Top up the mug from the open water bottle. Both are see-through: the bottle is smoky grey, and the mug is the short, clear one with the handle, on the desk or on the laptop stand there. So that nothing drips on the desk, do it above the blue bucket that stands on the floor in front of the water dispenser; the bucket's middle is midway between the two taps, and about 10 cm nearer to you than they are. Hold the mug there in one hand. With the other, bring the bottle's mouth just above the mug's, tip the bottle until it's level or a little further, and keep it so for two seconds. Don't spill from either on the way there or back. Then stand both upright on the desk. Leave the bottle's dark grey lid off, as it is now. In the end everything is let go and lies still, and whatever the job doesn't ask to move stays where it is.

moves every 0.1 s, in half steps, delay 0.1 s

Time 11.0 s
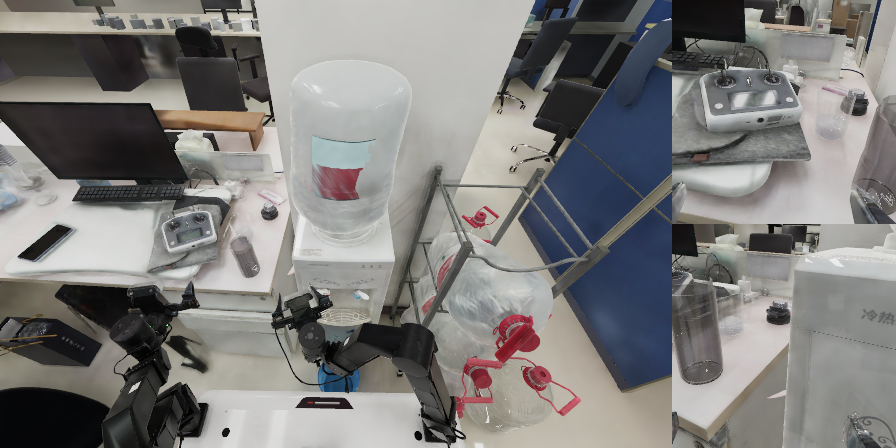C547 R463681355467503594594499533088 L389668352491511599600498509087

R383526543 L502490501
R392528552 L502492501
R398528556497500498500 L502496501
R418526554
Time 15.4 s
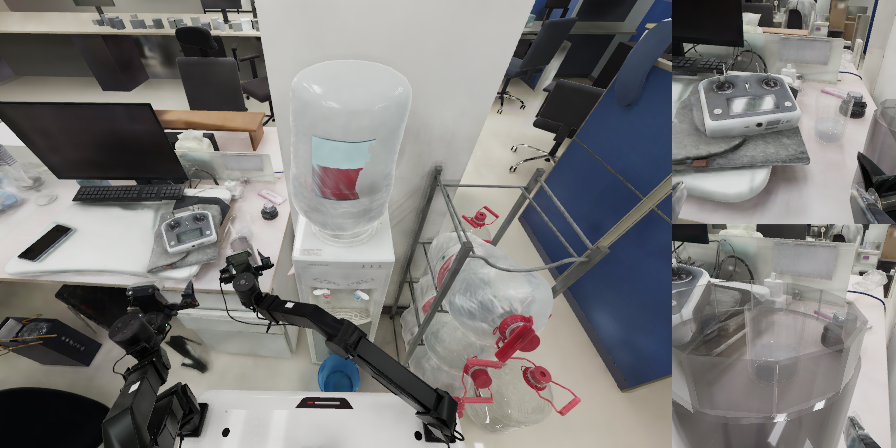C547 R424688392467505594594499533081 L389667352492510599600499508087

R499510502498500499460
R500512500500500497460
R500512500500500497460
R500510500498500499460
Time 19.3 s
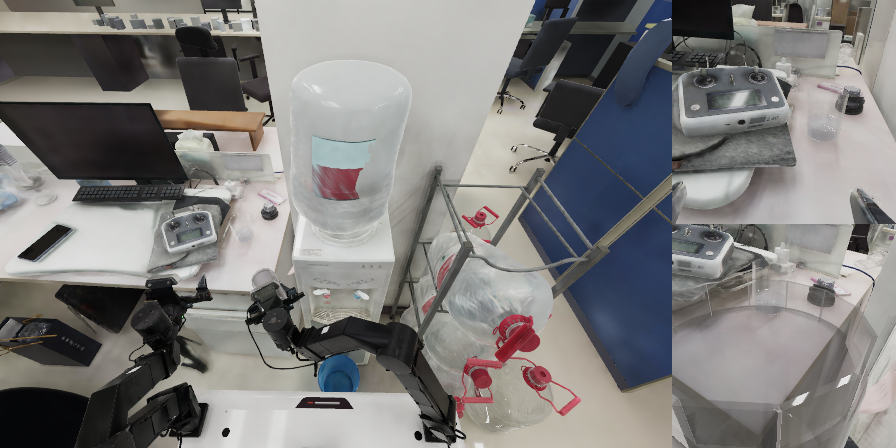C547 R456680352456518588588491546069 L397673362489513599599500511087

R592384419517482528490 L543530587509472502500
R594388420515480526490 L543524589512470501500
R593390422514476528490 L544530588510472500500
R592394424513474527490 L546538586508472499500
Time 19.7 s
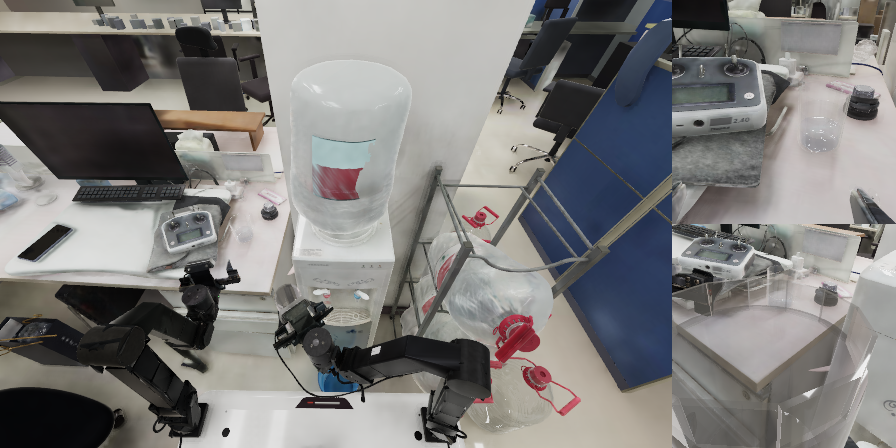C547 R478671332440516578579495561069 L409682383473509596596502526087

R589402427512472524490 L547542587506472499500
R585408429513470522490 L548544586503472500500
R577414433512470521490 L536544579500476500500
R572418436511472518490 L528548573497478500500
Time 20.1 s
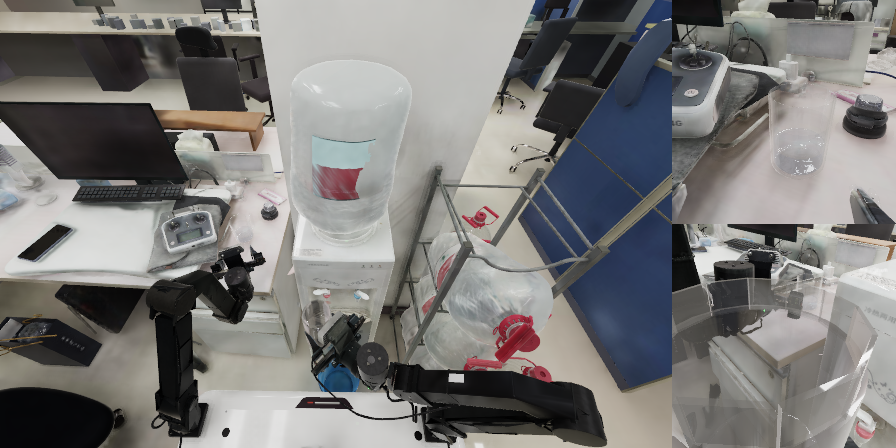C547 R493666319426515566566499575069 L418689399462506592592501538087

R559424451511478518490 L513542560497482500500
R546432462512482517490 L508536546497488500500
R531434475512488517490 L499526529497492500500
R521430486514492518490 L492518517
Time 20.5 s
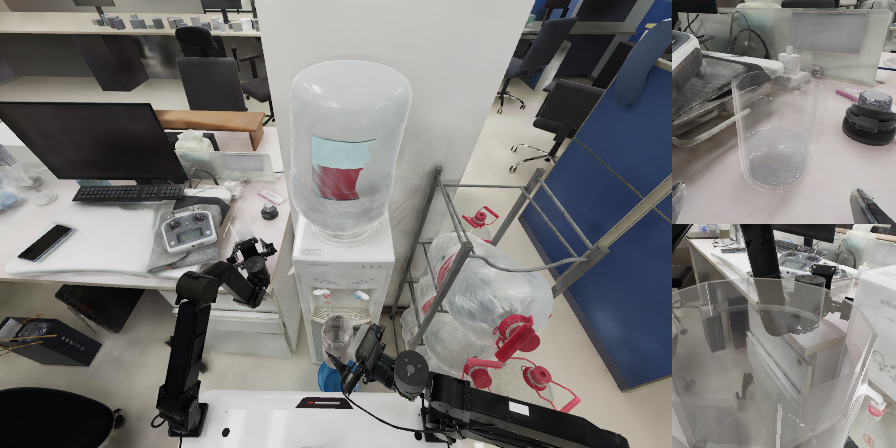C547 R502665310417516554555501584069 L421695409455506589589501545087

R511426498514498521490 L491510506
R504422505517502525490 L493508500
R501416508518504526490 L495506496
R501414508518504526490 L497506498
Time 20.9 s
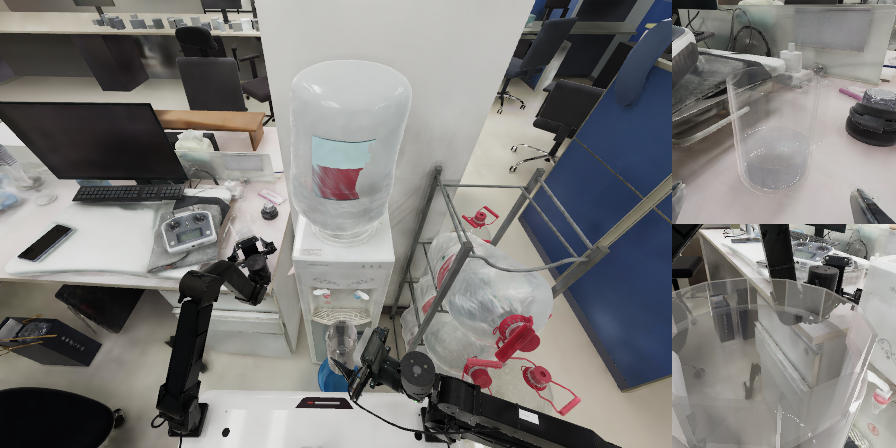C547 R503666308416519551553501585069 L420695410454506589589502546087

R503414510518504526490 L497506498
R503414510518504526490 L497506498
R501426508515504524490 L498504496
R500446507511504518490 L498504496
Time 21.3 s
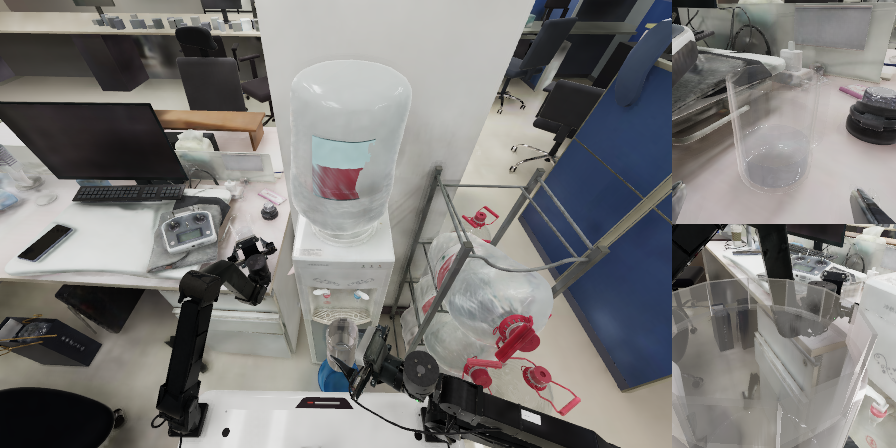C547 R503660309416512552553500585069 L420696410454507588589502546087

R501466506508502513490
R500478500504500508490
R498488499
R498494499
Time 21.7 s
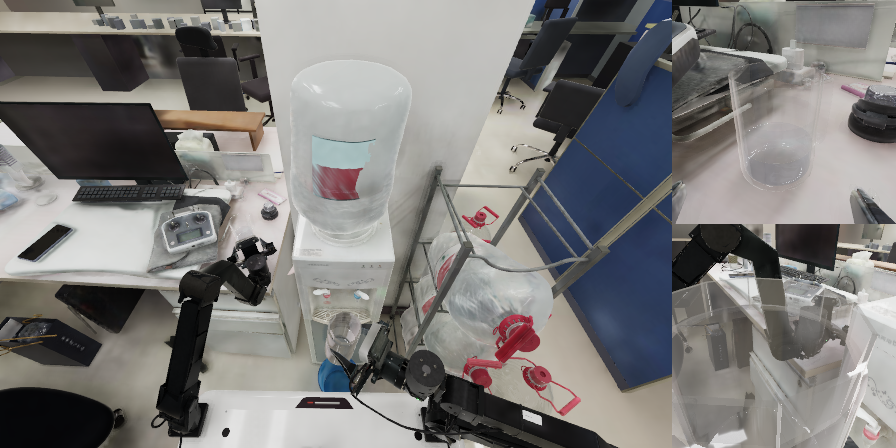C547 R503656310416506554554500584069 L420696410454507588589502546087

hold
hold
L494500511
L490500520
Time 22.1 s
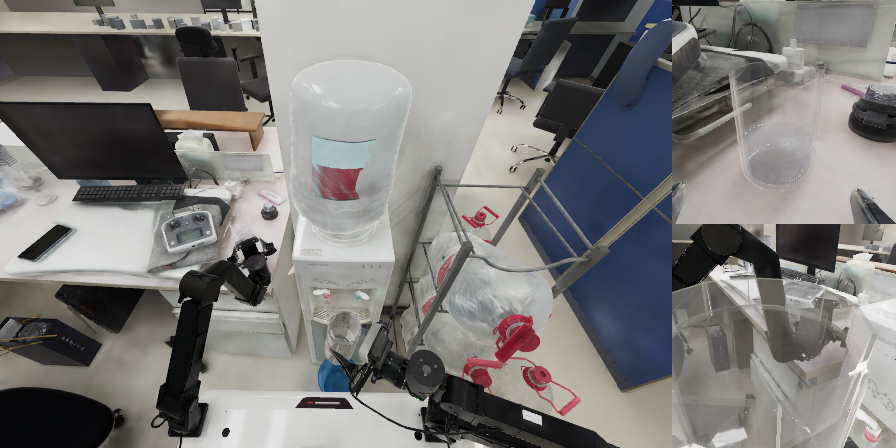C547 R503656310416506554554500584069 L419696411453507588588502547087

L479502542
L475504557500504500500
L485506541
L488506536
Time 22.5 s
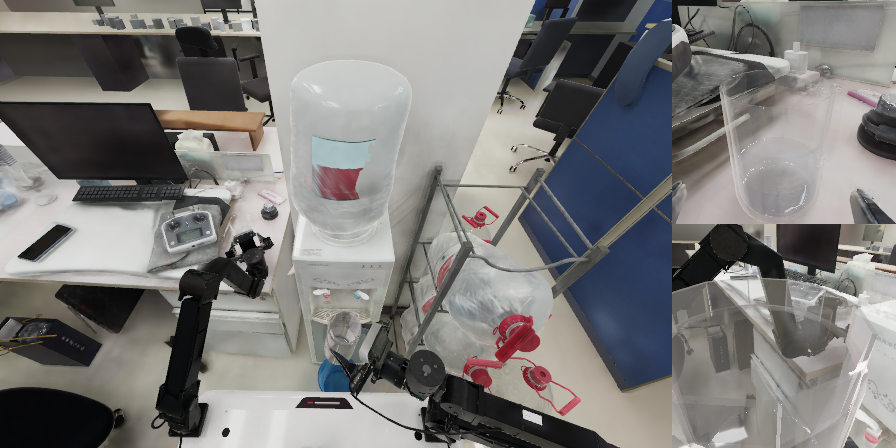C547 R503655310416505554554500584069 L415697419453507588588502547087

L489504539
L485502541
L487502528
L493502522
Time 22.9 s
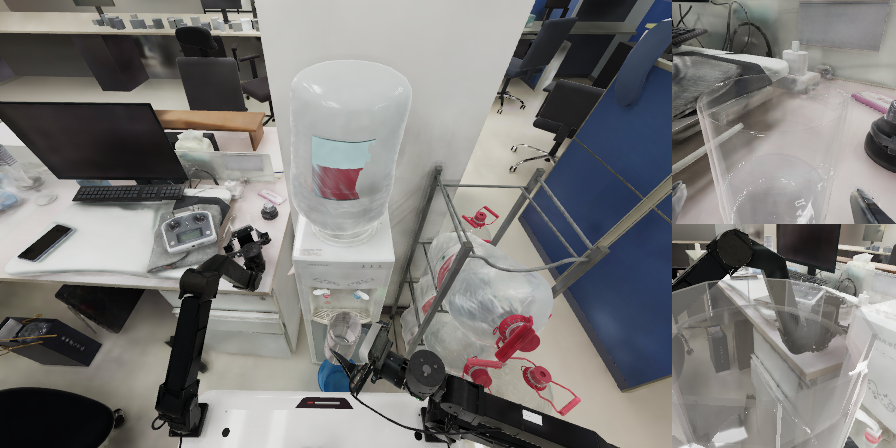C547 R503655310416505554554500584069 L412698425453507588588502547087

L496502522
L494502521
L494500518
L495500516
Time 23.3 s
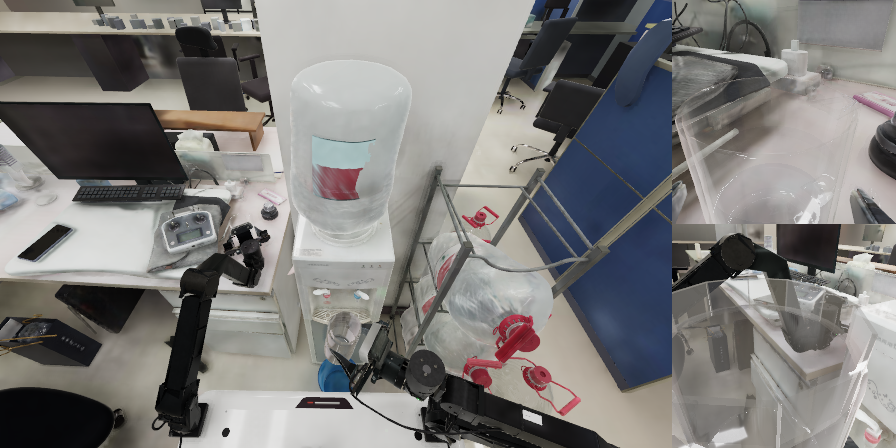C547 R503655310416505554554500584069 L411698427453507588588502547087

L498500513
L498500513
L496498515
L499498512
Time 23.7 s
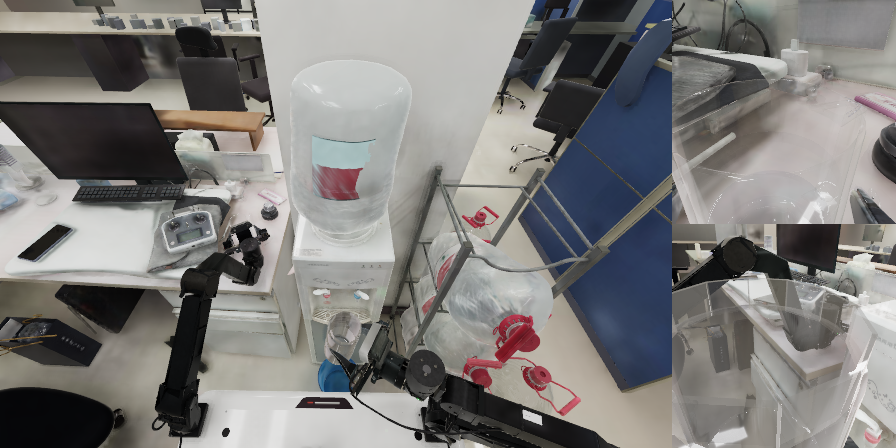C547 R503655310416505554554500584069 L410698429453507588588502547087

L501498506
L502498504500504500460
L502498504500504500460
L502498504500504500460
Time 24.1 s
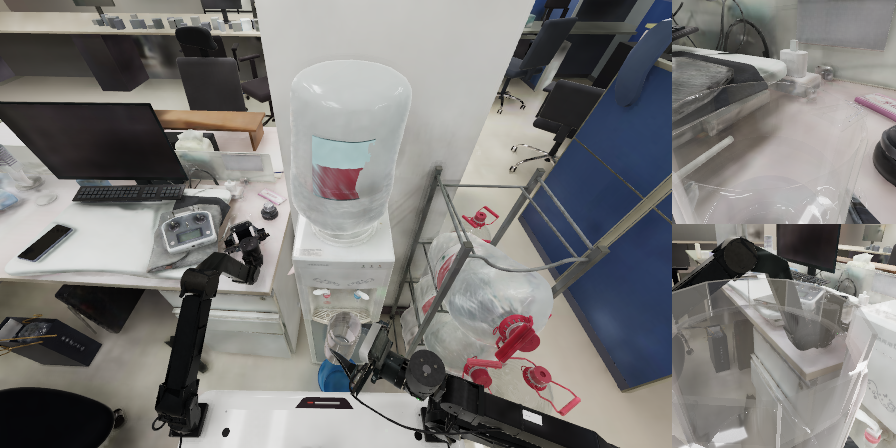C547 R503655310416505554554500584069 L410698430454508588589502546074

L502498504500502500460
L502498501500502500460
L502498501500502500460
hold
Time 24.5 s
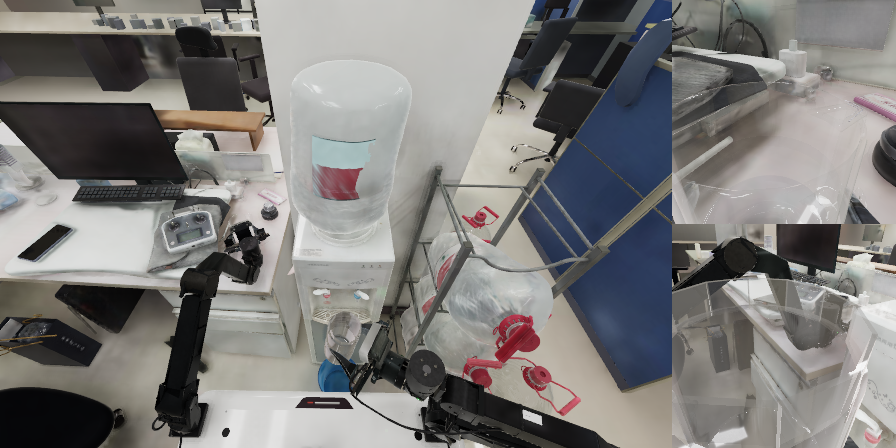C547 R503655310416505554554500584069 L410698430455508589589502545074

hold
hold
hold
L502492501
L501486498
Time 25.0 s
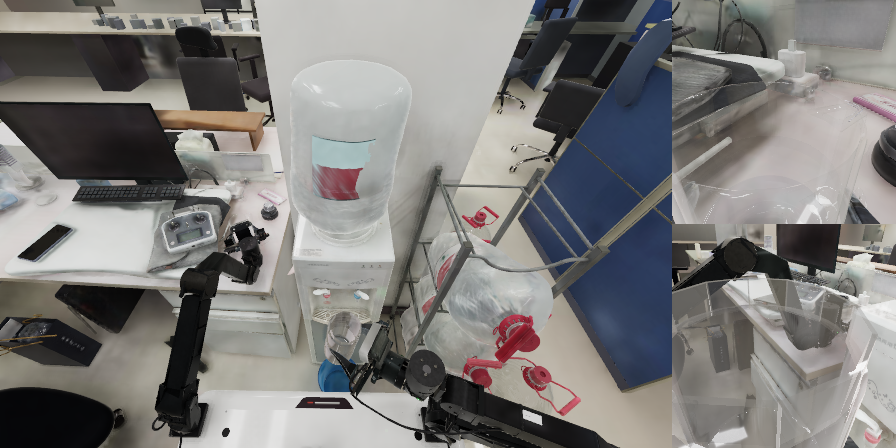C547 R503655310416505554554500584069 L410698430455508589589502545074

L502472494501502498490
L506456489
L516440475506510499490
L527428460508520499490
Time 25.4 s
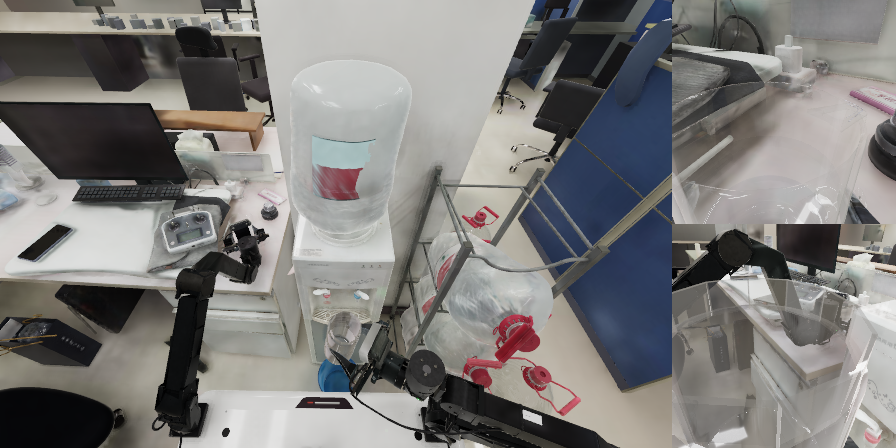C547 R503655310416505554554500584069 L412694426460512591592504539074

L542428437511534498490
L552430419511542498490
L564436403511552498490
L570440395512558497490
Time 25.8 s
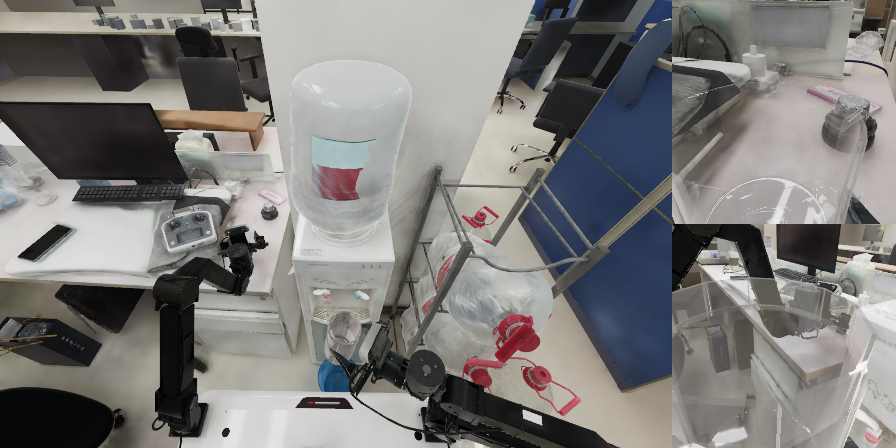C547 R503655310416505554554500584069 L420687411484513598599502516074

L572444389512560497490
L569444387512560497490
R500502500498500496490 L567444386514558498490
R500502500496500495490 L569448387514558498490
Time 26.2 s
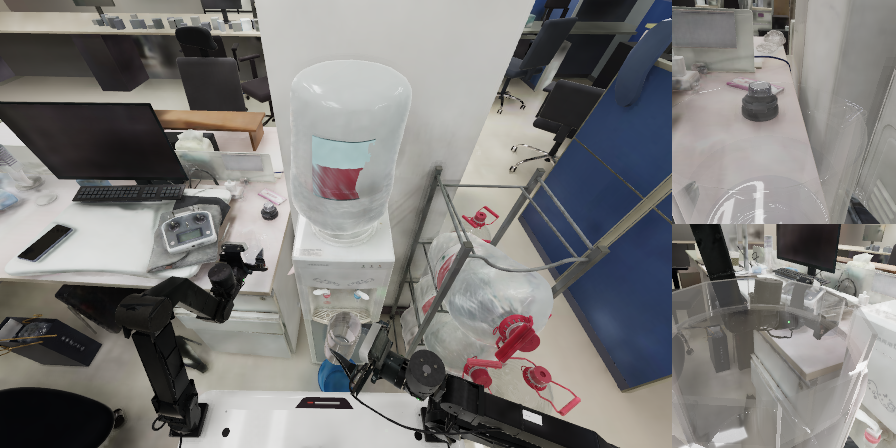C547 R503655310416506554554500584069 L433681389523513596597498477074

R500504500496500492490 L573452388511558498490
R500508500494500491490 L576452387510558500490
R501508498494500488490 L582458389508558499490
R501508498493500490490 L587466393506558499490
